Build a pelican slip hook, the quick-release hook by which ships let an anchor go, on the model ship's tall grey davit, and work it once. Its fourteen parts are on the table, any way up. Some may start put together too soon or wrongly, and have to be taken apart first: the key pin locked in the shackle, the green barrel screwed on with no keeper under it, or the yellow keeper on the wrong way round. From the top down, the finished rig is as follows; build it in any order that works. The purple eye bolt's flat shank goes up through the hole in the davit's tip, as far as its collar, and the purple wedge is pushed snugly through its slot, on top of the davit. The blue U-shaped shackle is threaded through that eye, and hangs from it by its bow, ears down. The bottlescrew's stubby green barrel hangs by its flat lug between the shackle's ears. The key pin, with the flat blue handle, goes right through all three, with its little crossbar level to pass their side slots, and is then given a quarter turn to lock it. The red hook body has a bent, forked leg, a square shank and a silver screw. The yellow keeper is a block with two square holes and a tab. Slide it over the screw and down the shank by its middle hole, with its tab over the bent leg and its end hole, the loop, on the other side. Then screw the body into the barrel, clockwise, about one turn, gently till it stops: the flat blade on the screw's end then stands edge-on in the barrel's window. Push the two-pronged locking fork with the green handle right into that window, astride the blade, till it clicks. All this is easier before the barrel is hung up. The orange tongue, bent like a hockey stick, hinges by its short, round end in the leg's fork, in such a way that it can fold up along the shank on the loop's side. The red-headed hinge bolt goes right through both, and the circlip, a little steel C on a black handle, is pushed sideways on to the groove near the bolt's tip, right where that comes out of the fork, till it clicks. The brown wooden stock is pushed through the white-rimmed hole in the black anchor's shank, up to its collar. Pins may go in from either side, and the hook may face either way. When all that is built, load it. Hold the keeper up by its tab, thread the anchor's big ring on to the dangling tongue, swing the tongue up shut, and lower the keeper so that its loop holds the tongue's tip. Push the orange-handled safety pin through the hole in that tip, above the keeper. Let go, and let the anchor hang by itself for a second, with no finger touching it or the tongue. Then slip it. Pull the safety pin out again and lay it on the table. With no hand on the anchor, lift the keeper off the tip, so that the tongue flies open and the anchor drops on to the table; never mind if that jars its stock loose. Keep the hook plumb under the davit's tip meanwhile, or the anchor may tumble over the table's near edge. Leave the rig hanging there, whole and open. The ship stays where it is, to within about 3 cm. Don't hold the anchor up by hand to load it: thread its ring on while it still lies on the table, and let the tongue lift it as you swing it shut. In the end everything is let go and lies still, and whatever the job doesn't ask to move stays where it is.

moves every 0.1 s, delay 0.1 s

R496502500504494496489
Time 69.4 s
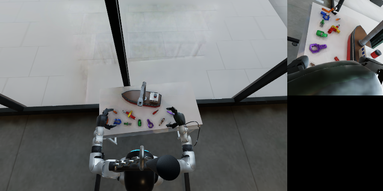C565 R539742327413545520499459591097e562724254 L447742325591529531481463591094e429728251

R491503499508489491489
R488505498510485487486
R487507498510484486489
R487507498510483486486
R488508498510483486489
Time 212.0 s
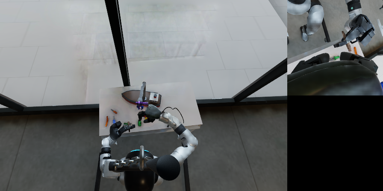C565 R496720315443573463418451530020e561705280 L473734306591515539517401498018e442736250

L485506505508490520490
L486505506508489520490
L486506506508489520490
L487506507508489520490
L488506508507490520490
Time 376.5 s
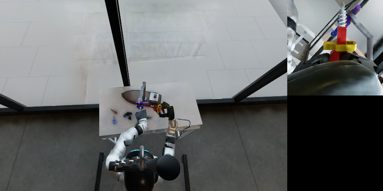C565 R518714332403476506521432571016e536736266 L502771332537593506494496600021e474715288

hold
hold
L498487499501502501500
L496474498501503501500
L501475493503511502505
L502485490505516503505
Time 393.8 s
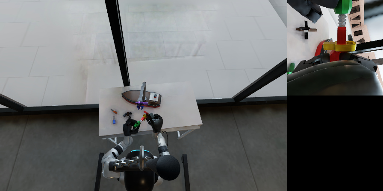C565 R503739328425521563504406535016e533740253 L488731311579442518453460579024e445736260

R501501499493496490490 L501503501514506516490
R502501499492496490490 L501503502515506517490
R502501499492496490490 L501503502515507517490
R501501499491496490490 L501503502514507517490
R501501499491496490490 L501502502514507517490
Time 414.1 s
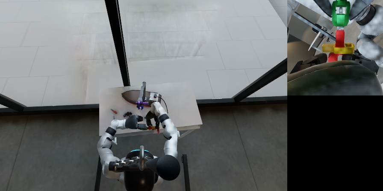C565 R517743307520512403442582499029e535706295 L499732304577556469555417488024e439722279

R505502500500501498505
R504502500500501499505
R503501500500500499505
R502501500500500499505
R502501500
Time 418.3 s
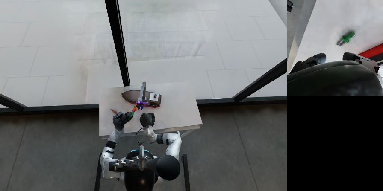C565 R508758328537586534438495578032e541721284 L478721322584494554490401504024e442735260

R490507508510499500500
R493508506507500500500
R493507505505500501500
R494506504504500501500
R494505503504500501500
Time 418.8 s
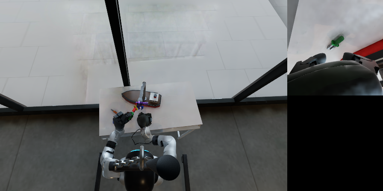C565 R505762331538582544437488577032e534726282 L478721322584494554490401504024e442735260

R494506502503500501500
R494506503503500501500
R495504502
R496502501
R497500499
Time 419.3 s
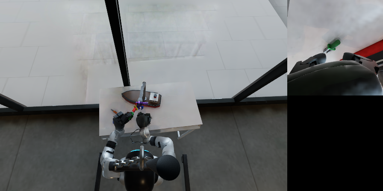C565 R503764332538580547437485577032e531728280 L478721322584494554490401504024e442735260

R497500499
R497500498
R497500498
R497500499
R498499499
R498499500
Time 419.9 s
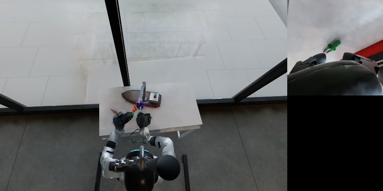C565 R503764332537580546437485577032e531728280 L478721322584494554490401504024e442735260

hold
hold
hold
R501506502
R502511503
R503515504500500500500
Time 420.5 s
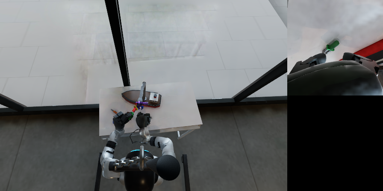C565 R502764332536580548437484576032e531729280 L478721322584494554490401504024e442735260

R503511504
R504509503
R502507502
R501508501499501499485
R501508500499501499485
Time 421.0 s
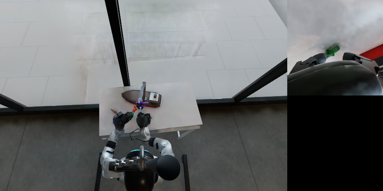C565 R503768333536580548437483576031e528731277 L478721322584494554490401504024e442735260

R502509500499500500482
R503510500499500500487
R501508499499500500492
R501506498498501499487
R501504499499500499488
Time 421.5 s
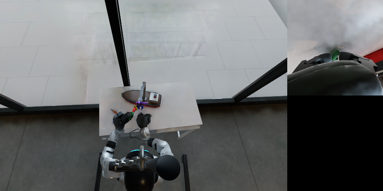C565 R503771333536580549437482576012e526732276 L478721322584494554490401504024e442735260

R500503499499500500494
R500502499499500500494
R500502499498500500495
R500502499
R500502499
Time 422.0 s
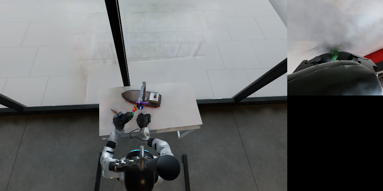C565 R503771334537580548437483576010e526732276 L478721322584494554490401504024e442735260

R500502499
hold
R500486499
R500471499500499501495
R498472499
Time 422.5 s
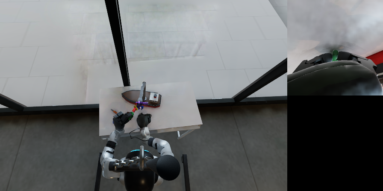C565 R504770333538581545438486577010e528731277 L478721322584494554490401504024e442735260

R493474494502494510495
R500475492500492515495
R500472491501490520495
R497473490501489523495
R497476490500490523495
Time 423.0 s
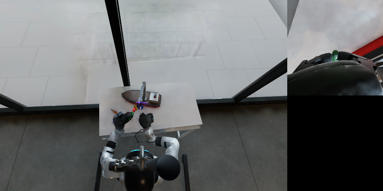C565 R505760329517587547433476570009e543726279 L478721322584494554490401504024e442735260

R500476493500490523495
R498476493501489523495
R501476494501490523495
R501474494501490523495
R500473494501490523495
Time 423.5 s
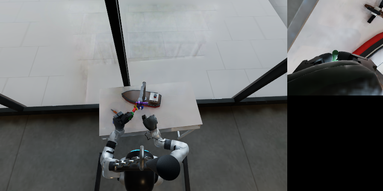C565 R506753324482588543433457561009e555722272 L478721322584494554490401504024e442735260

R501472494501491523495
R500472494501490523495
R501472494501490522495
R502472495501491522495
R502471494501491522495
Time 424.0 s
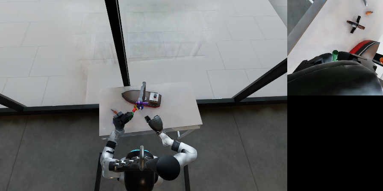C565 R507745320450579535441439553009e563717266 L478721322584494554490401504024e442735260

R502471494501490522495
R503470494501490522495
R504471495501491522495
R505470495501492522495
R505470495500492521495
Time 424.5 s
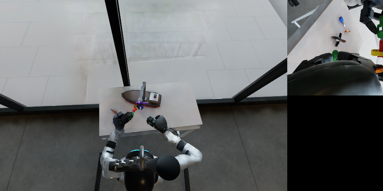C565 R507735316425561525454424546009e567712263 L478721322584494554490401504024e442735260

R505470495500491521495
R505469495500491521495
R506468495500491521495
R506467496501492521495
R505467497501492521495 L510498500496505496490
